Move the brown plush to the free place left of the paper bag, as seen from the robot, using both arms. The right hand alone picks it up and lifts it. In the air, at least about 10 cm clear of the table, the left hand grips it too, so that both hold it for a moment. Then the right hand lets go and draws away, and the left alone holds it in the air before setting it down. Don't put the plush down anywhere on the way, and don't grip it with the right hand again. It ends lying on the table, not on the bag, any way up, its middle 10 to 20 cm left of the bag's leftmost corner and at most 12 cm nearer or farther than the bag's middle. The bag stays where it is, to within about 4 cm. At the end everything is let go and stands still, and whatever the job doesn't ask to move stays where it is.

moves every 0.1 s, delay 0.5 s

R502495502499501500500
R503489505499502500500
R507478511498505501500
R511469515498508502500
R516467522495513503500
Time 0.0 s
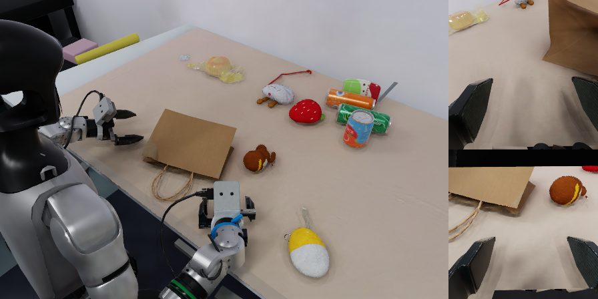C544 R499655372501534594600495501082e469639296 L443654434587529541537519409082e373641380

R520469527493516504500
R524480532490519505500
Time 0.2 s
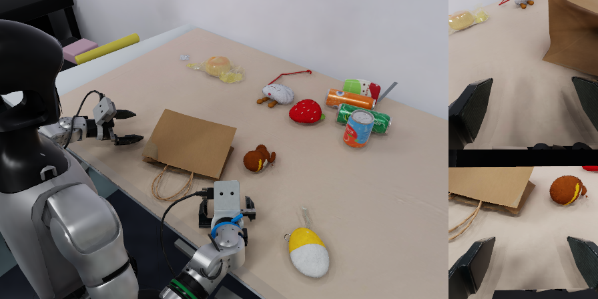C544 R500654372501535594600496501082e469639296 L443654434587529541537519409082e373641380

R525492534489521507500
R523507531488520507500
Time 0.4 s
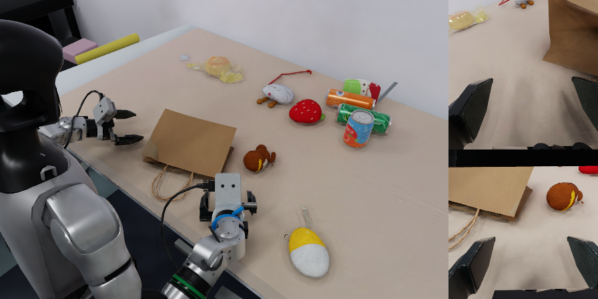C544 R501650374504535593600496498082e472639298 L443654434587529541537519409082e373641380

R522513527489518506500
R519514518490514503500
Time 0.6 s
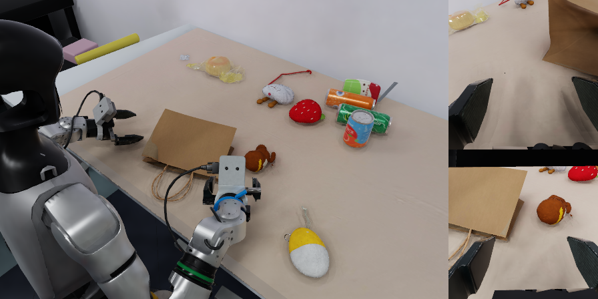C544 R505643379511537592599496490082e477638303 L443654434587529541537519409082e373641380

R515509513493511502500
R509505506496506500500
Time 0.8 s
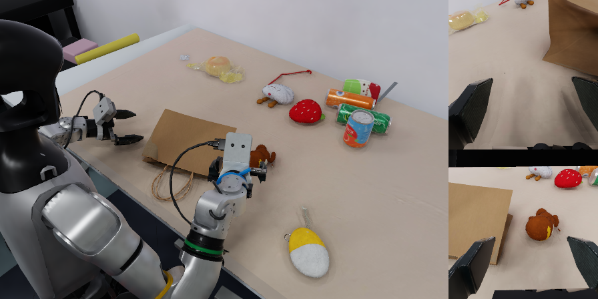C544 R510637388523541588597498476082e483636316 L443654434587529541537519409082e373641380

R504501503498502500500
R502498501
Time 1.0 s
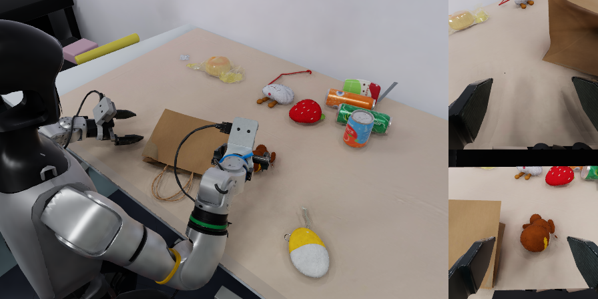C544 R513638394529547583594501466082e485635325 L443654434587529541537519409082e373641380

R501497501
R501496502
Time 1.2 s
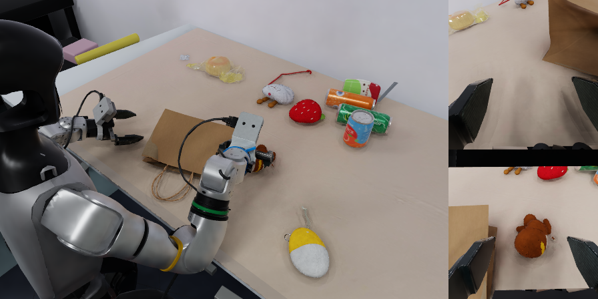C544 R516640396534552579591501459082e485634329 L443654434587529541537519409082e373641380

R501496502
R501496502
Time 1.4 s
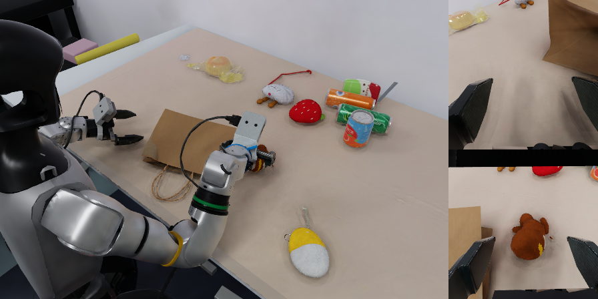C544 R517641396535553577591501458082e485634331 L443654434587529541537519409082e373641380

R501495502
R501495502
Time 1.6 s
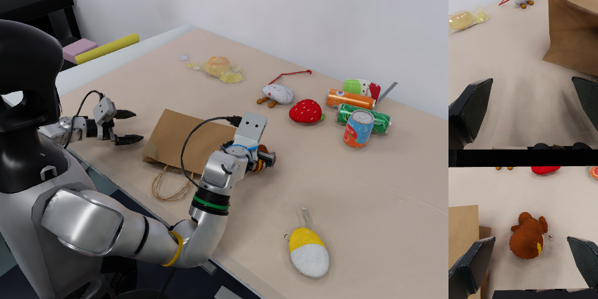C544 R517642396535553577590501457082e485634331 L443654434587529541537519409082e373641380

R501497501
R501498501
R500498501
R501498501
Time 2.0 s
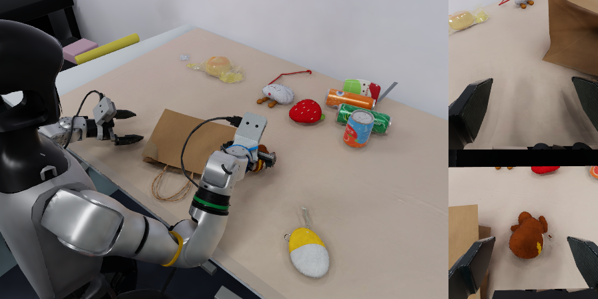C544 R517641396535553577591501457082e485634331 L443654434587529541537519409082e373641380

R501497501
R500497501
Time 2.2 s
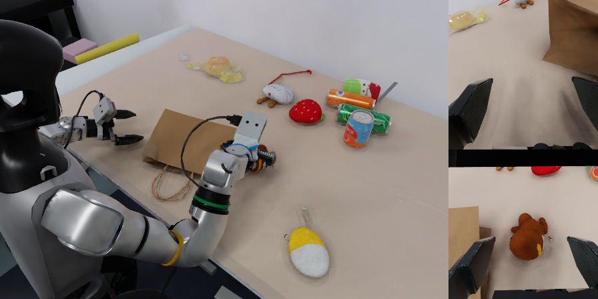C544 R517641396536553577591501458082e485634331 L443654434587529541537519409082e373641380

R501501503499500499500
R501506506497500500500
R502515511495500501500
R502521515494500502500
R504526516494500502500
R504527516495500501500
R504524514
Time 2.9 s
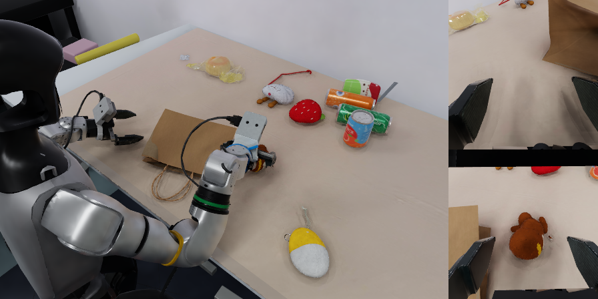C544 R517643397535555576590500457082e485634331 L443654434587529541537519409082e373641380

R504520512
R504512509
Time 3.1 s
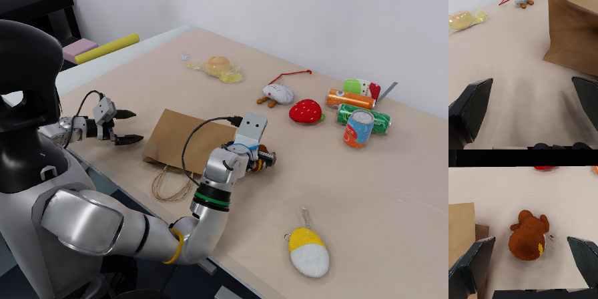C544 R518646399535558574590500457082e485633333 L443654434587529541537519409082e373641380

R503507507
R500502506501499499460
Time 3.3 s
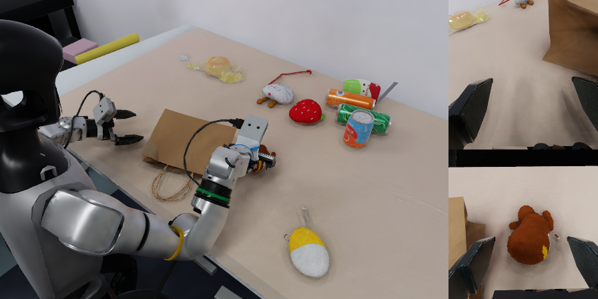C544 R518650400534561572590500457082e485633334 L443654434587529541537519409082e373641380

R499499505501499499460
R499496504501499499465
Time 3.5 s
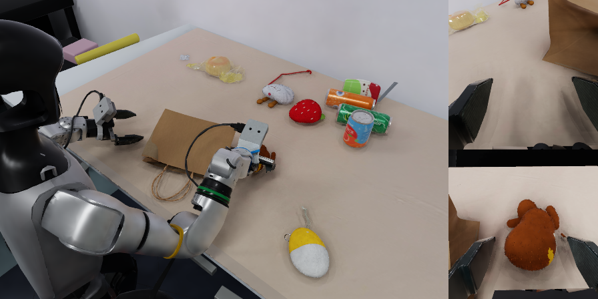C544 R519655402534562570590500457082e484633335 L443654434587529541537519409082e373641380

R499496503501499499477
R499496503501499499484
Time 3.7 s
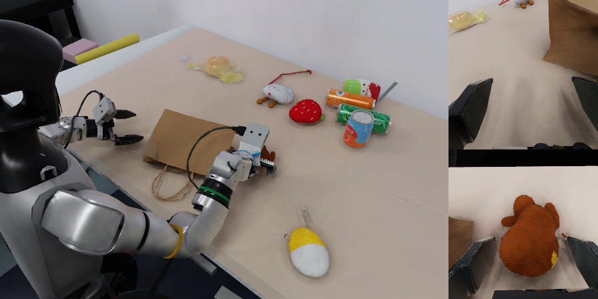C544 R520658403534562570590500456082e484633335 L443654434587529541537519409082e373641380

R500496503501499499488
R500496503501499499491
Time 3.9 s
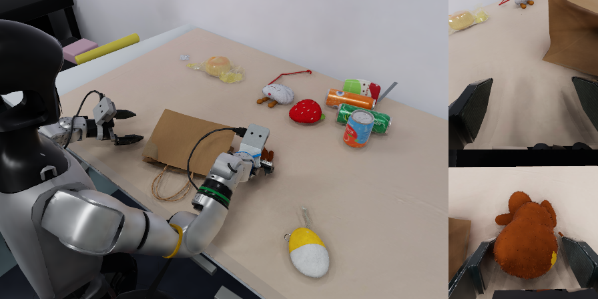C544 R520659404534562570590500456057e483633336 L443654434587529541537519409082e373641380

R500496503501499499492
R500496503500500499493
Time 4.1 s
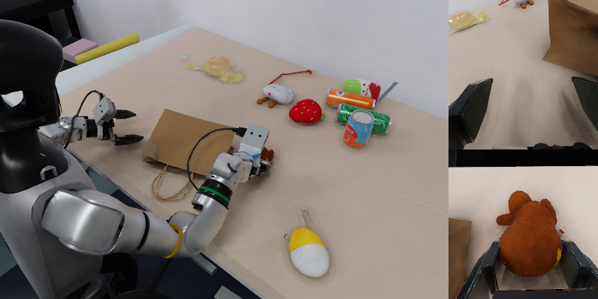C544 R520659404534562571590500456046e483633336 L443654434587529541537519409082e373641380

R500496503500500499493
R500497502
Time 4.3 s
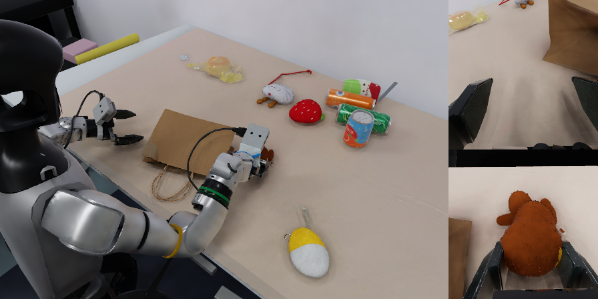C544 R520659404534562571590500457043e483633336 L443654434587529541537519409082e373641380

R499497502
R499497502
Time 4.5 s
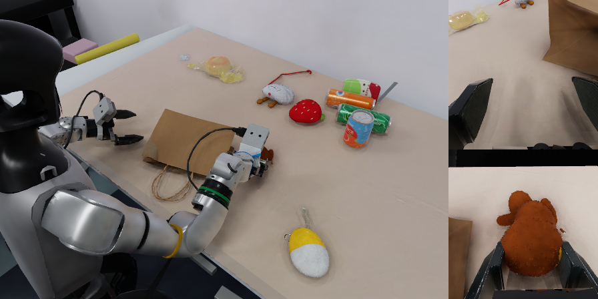C544 R520659404534562571590501457041e483633336 L443654434587529541537519409082e373641380

R499497502
R499497502
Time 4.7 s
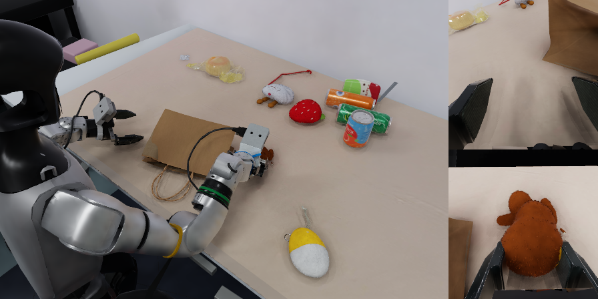C544 R520659404533562571590501457041e483633336 L443654434587529541537519409082e373641380

R500497502
R499493502502498498490 L500497500
